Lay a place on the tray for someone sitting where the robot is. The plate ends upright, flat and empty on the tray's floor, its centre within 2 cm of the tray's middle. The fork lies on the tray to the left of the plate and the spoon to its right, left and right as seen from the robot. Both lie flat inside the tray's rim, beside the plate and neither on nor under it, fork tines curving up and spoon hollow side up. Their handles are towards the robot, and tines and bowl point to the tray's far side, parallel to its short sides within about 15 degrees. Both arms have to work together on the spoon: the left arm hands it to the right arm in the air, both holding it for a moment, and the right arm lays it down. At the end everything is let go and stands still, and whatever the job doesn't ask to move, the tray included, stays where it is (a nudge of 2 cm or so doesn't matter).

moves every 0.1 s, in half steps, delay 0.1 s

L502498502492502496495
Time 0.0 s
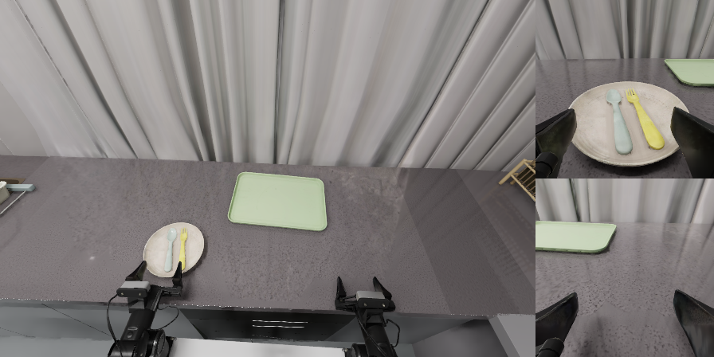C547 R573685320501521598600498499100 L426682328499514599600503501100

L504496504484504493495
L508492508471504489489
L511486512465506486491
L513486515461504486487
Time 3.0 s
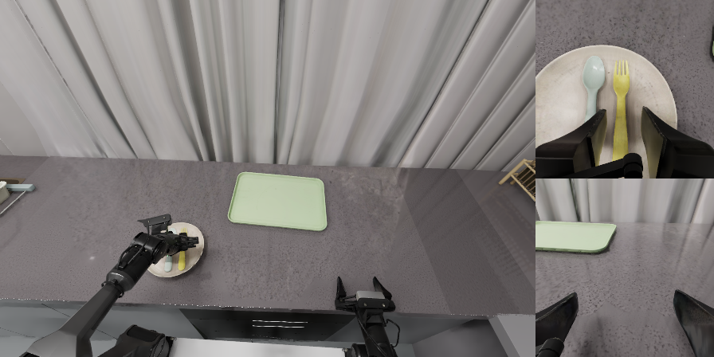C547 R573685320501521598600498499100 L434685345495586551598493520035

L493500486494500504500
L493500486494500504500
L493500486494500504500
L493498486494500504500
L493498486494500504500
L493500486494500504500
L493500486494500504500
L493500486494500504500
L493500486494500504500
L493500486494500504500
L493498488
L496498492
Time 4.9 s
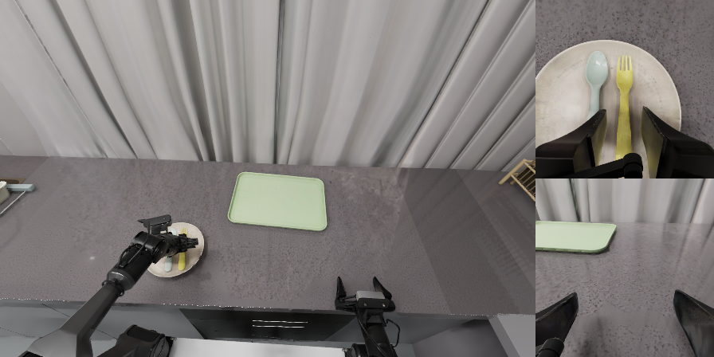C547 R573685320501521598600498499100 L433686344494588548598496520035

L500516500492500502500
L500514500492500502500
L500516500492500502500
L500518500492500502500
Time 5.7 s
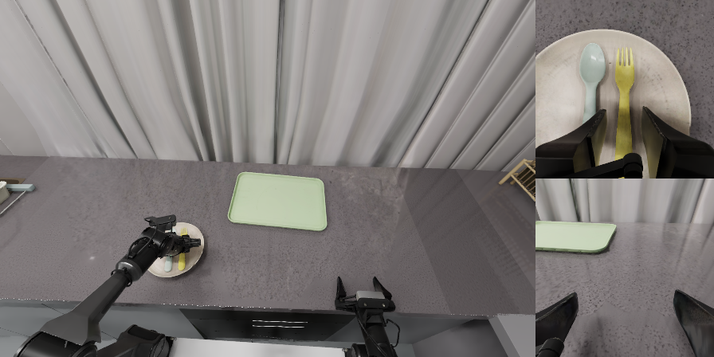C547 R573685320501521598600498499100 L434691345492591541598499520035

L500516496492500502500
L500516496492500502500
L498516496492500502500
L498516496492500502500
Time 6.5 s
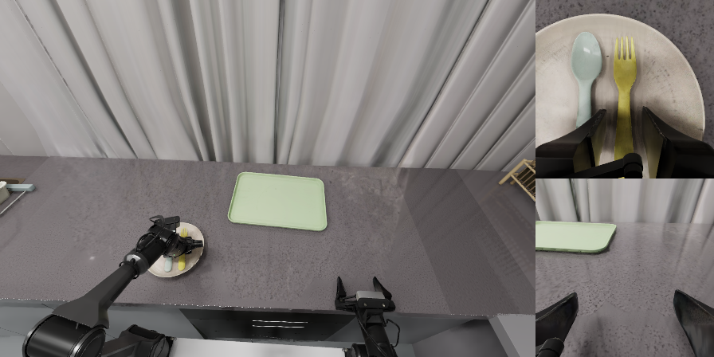C547 R573685320501521598600498499100 L434696344491593534598503519035

L498510494494500502500
L498510496
L498510496
L498510494494498502500
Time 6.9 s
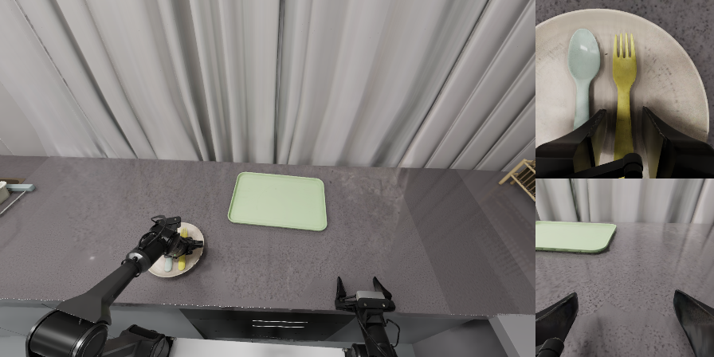C547 R573685320501521598600498499100 L434697344490594533598504519035

L498512494494498502500
L498514492492500502500
L497518488492500502500
L500500500500500500500
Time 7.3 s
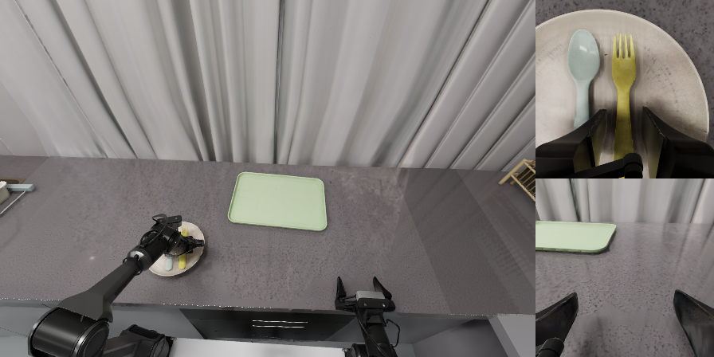C547 R573685320501521598600498499100 L434697345490594533598504519035

hold
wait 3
L500502498498500500465
L500502498500500500465
L500502498500500500481
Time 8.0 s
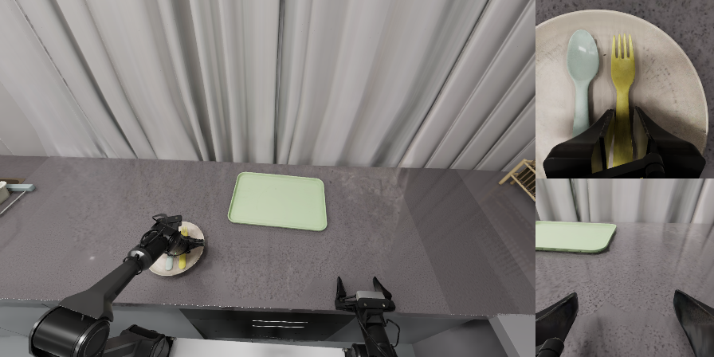C547 R573685320501521598600498499100 L434697346490594533598504519017

L500502498498500500486
L498502496498500500486
L498502496500500500486
L498472496
L498444496
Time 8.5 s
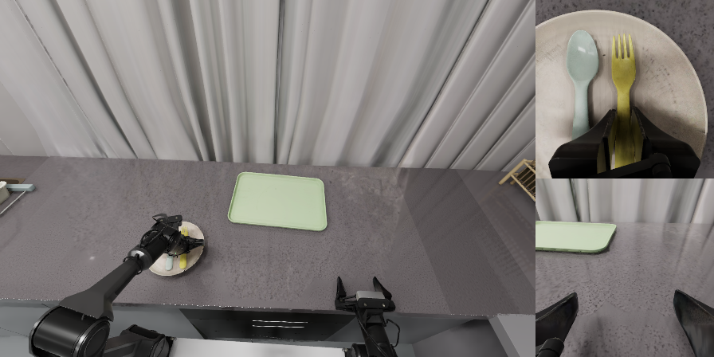C547 R573685320501522598600498499100 L434697346490594533598504519015

L507412512500502500490
L515392523502504498490
L528418541504506498490
L538454552502510498490
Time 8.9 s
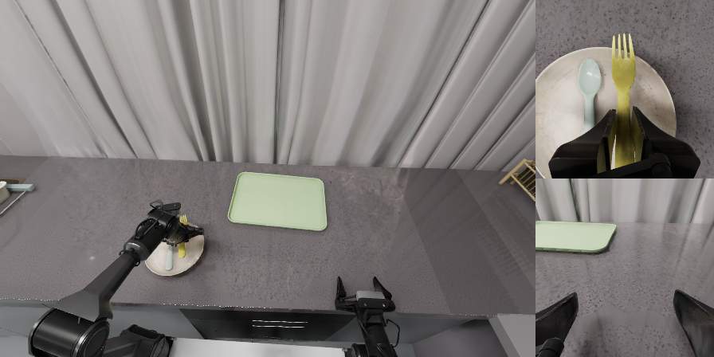C547 R573685320501522598600498499100 L436683351491593535598503518015

L543480558502510498490
L547488562502512498490
L551486564506512496490
L553484564508512496490
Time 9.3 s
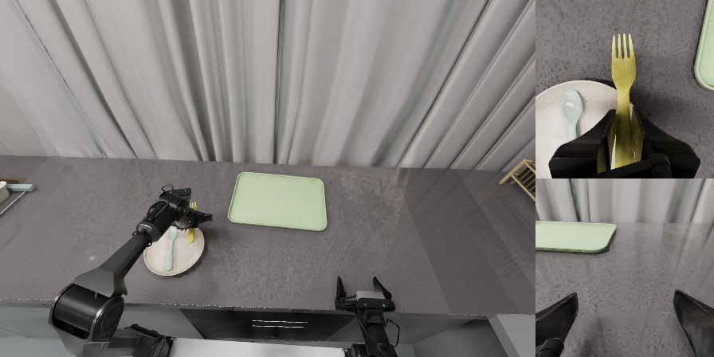C547 R573685320501522598600498499100 L441680360492593536599503513015

L557480564510512496490
L559476565510512494490
L561474565512512493490
L563472563512512493490
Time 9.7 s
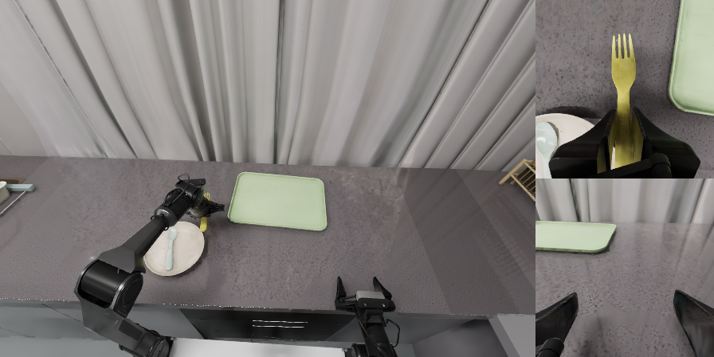C547 R573685320501522598600498499100 L451681373496592538600502506015

L565470559512512493490
L567468557512510493490
L566466553512510491490
L566466549512510491490
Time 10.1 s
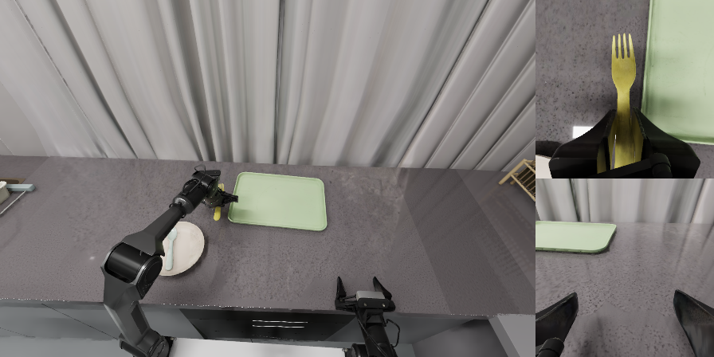C547 R573685320501522598600498499100 L462682385500591541600500499015

L562466543512510493490
L543464528510506494490
L535466520508504494490
L529466519508502496490
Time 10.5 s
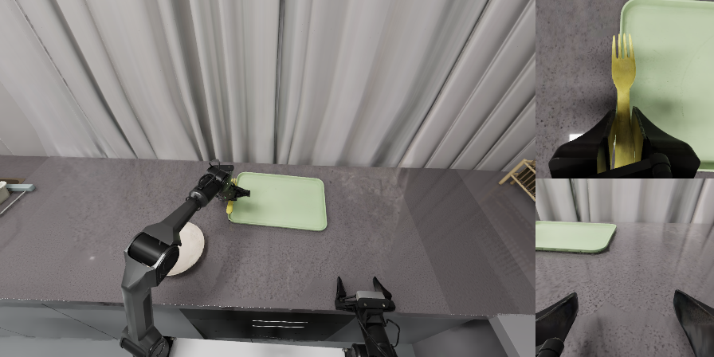C547 R573685320501522598600498499100 L471684393503590543600499495015

L527464519508502494490
L525462513508502494490
L518460509508502494490
L516456507510500494490
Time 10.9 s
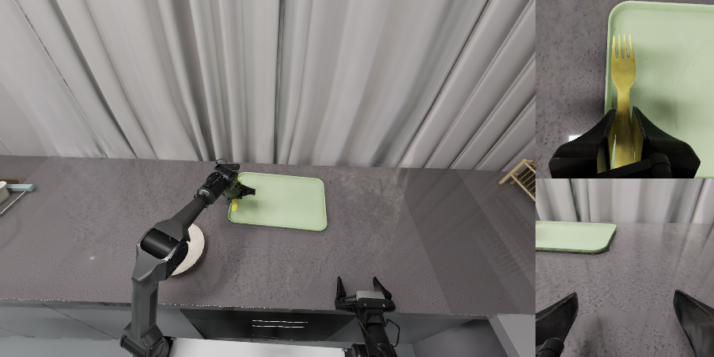C547 R573685320501522598600498499100 L475686397503591542600499494015

L514452505510500494490
L514452503510500494490
L512450505510500494490
L510450504510500494490
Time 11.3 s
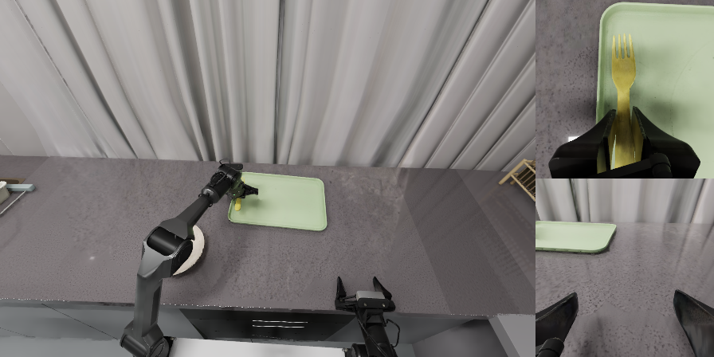C547 R573685320501522598600498499100 L478688399504590542600499493015

L506446500510500494490
L504444496510500494490
L502442494510500494490
L502440494510500494490
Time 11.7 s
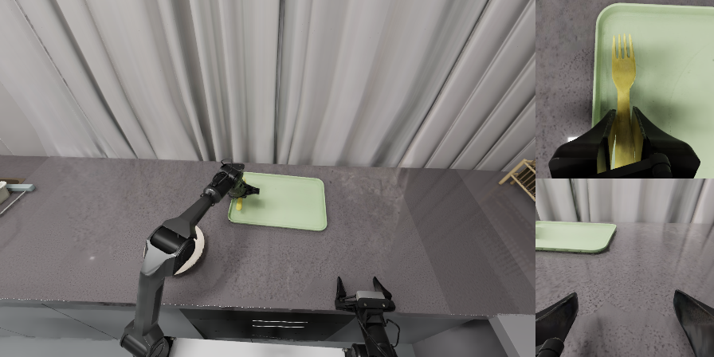C547 R573685320501522598600498499100 L479689400504590542600499493015

L502440494510500494490
L502442494510500494490
L502442494510500494490
L502442494510500494490
L502442494510500494490
L502442492510500494490
L502442492510500494490
L500446494508500496490
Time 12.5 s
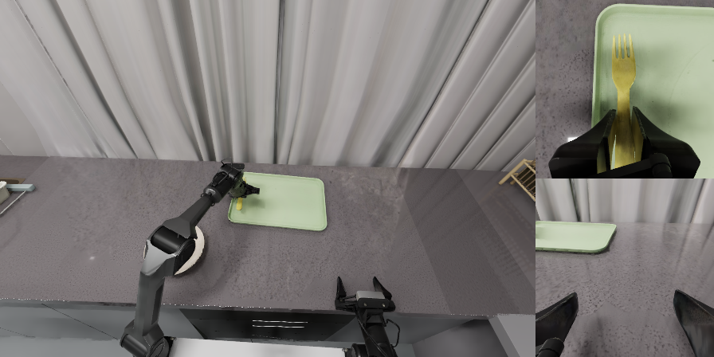C547 R573685320501522598600498499100 L479689400504590543600499493015

L500446494508500496490
L500448494508500496490
L500452494508500496490
L500454494508500496490
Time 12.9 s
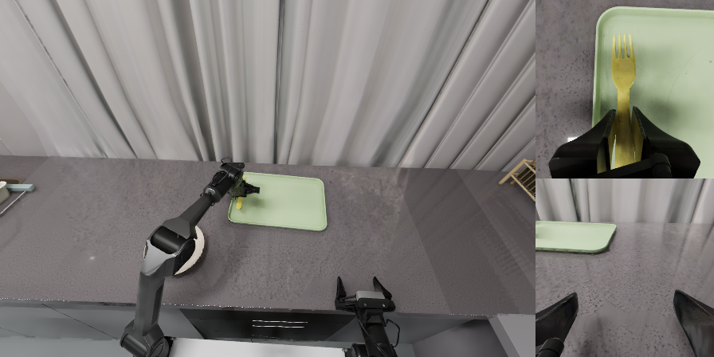C547 R573685320501522598600498499100 L479688400504590543600499493015

L500458496508500496490
L500470498506500496490
L500480498
L500484498
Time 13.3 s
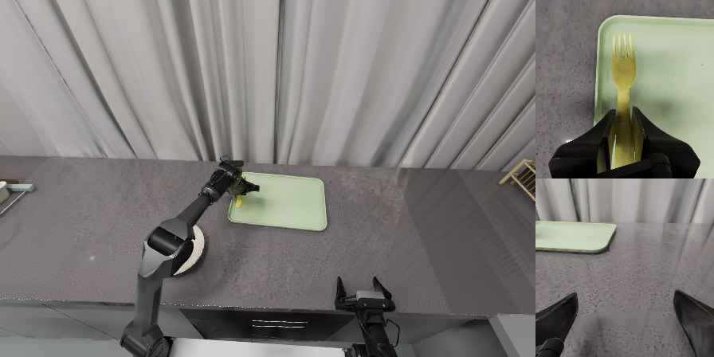C547 R573685320501522598600498499100 L479684400505589545600498493015

L500484498
L500484498
L500484498
L500486498
L500490500
L500492500
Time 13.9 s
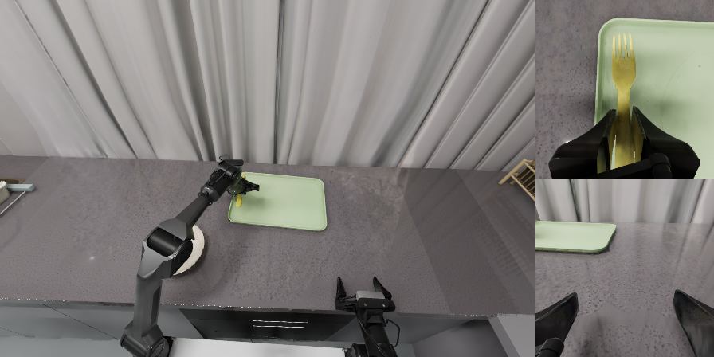C547 R573685320501522598600498499100 L479683400505589545600498493015

L500494500
L500494500
L502498502
L502504506
L502504508
L504508510
L505514514500500500490
L505514516
L505516516
L505516514
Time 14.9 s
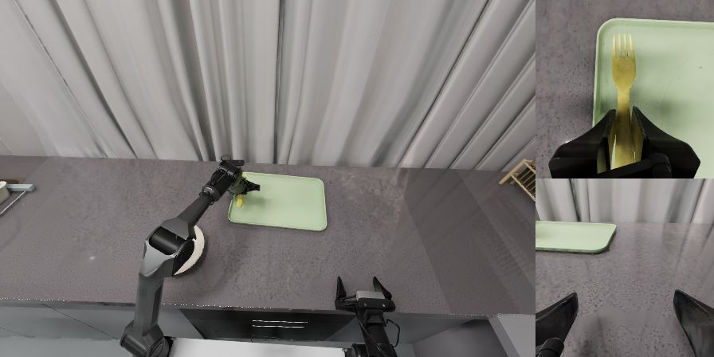C547 R573685320501522598600498499100 L480684401505589545600498493015

L503514512
L503514514
L503512516500498498490
L503512518
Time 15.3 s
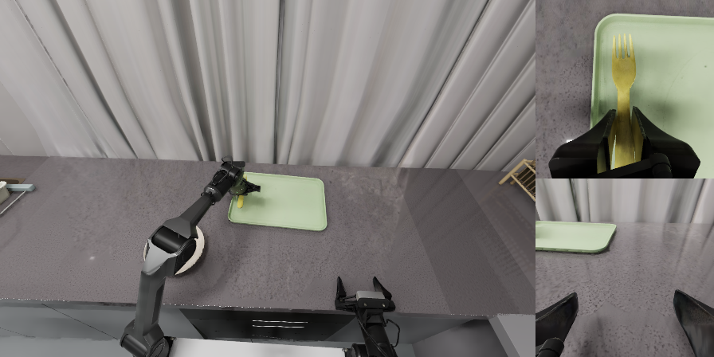C547 R573685320501522598600498499100 L480687402505590544600498493015

L503512518
L501514514
L501512512
L501512514
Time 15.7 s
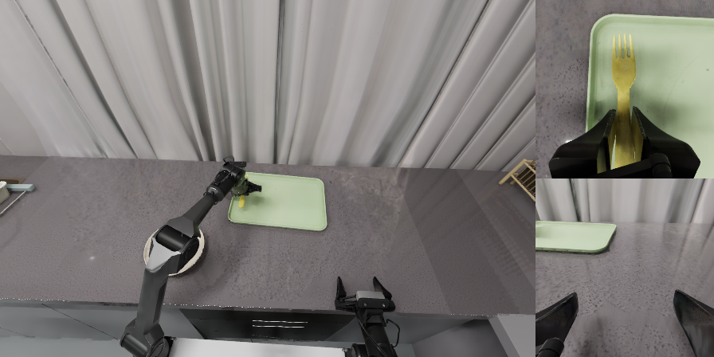C547 R573685320501522598600498499100 L481689403505590544600498493015

L501512516
L501512516
L501512516502498500490
L501510518
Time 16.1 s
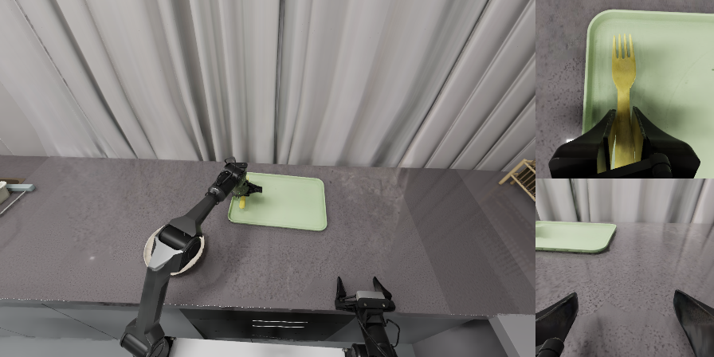C547 R573685320501522598600498499100 L481692404504590543600499493015

L501508516
L499510514500498500490
L497510514
L497510512
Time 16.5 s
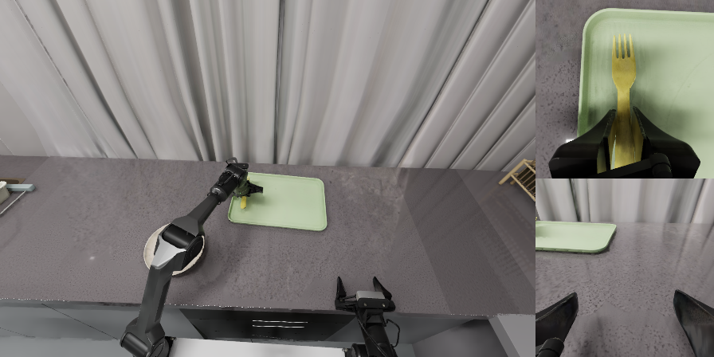C547 R573685320501522598600498499100 L482694406504590543600499493015

L494512508
L494514506498498500490
L494512506
L494514506498498500490
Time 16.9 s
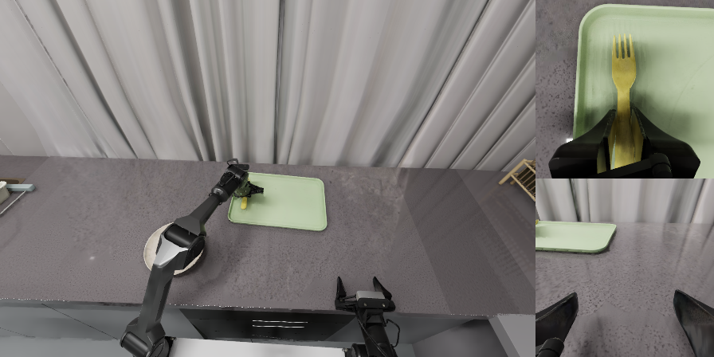C547 R573685320501522598600498499100 L482696406504591542600499493015

L494516504
L494518504498498502490
L494520504
L494524504496498502490
L492528504
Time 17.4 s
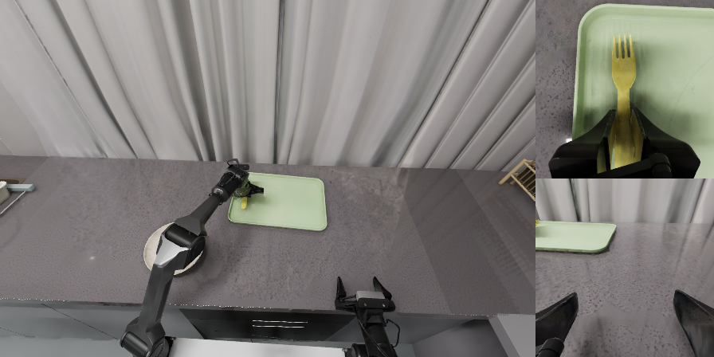C547 R573685320501522598600498499100 L483696407504591542600499493015

L492532502494498502490
L500500500500500500490
hold
L498504500
L498504500
L498504500500500500516
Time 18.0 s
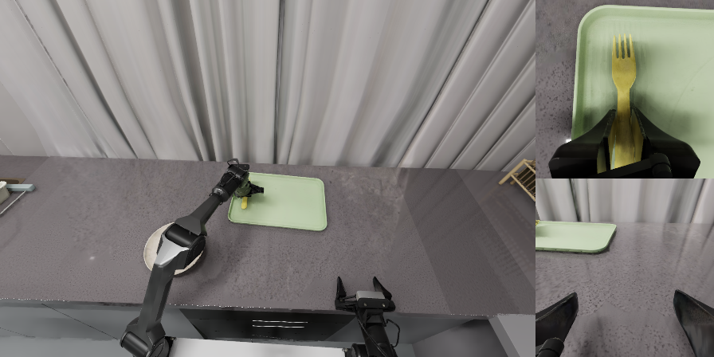C547 R573685320501522598600498499100 L483696407504591542600499493015

L498504500500500500516
L498504500500500500512
L498504500
L496506500
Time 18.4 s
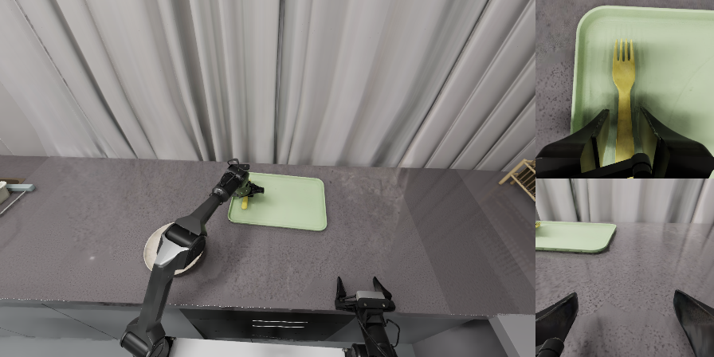C547 R573685320501522598600498499100 L483696407504590542600499493029

L496506500
L496476500504500498500
L496446500510500496500
R492496500494496500500 L477430489510496496500
R486490501488490501500 L459418478510494494500
R482486503486488501500 L451424474510494496500
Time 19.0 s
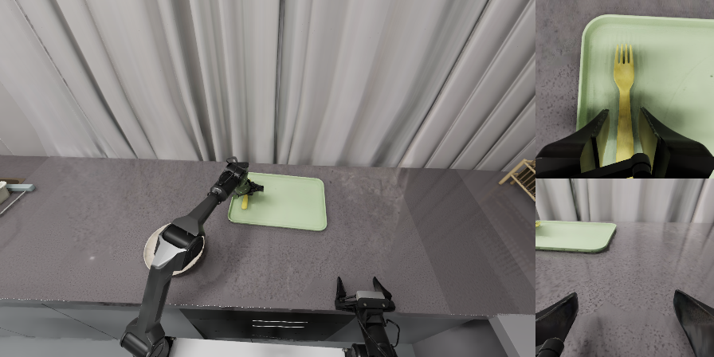C547 R573686320500523597600498500100 L482691406505589544600498493029

R478470505484484499493 L439450469506492496500
R474456507484482497493 L432474463500490498500
R472454509480480495500 L428486459498490498500
R473454513480482493495 L428492455496490498500
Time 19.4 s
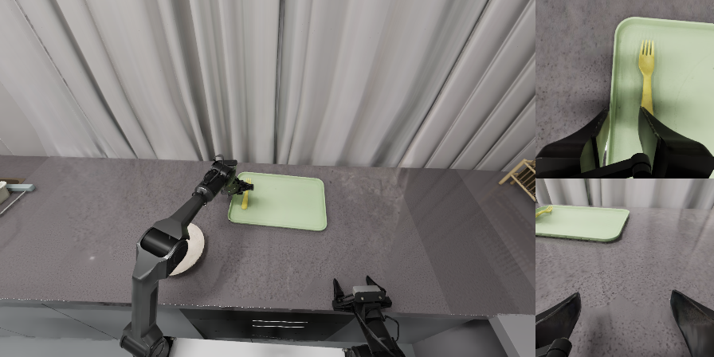C547 R568686320491535593600499510094 L472683399503589545600498497029

R471454515480482491495 L432494453496492498500
R471454517479482489500 L434496453496492498500
R467454523479482485494 L436498449494492498500
R463456528479484483494 L436500447494492500500
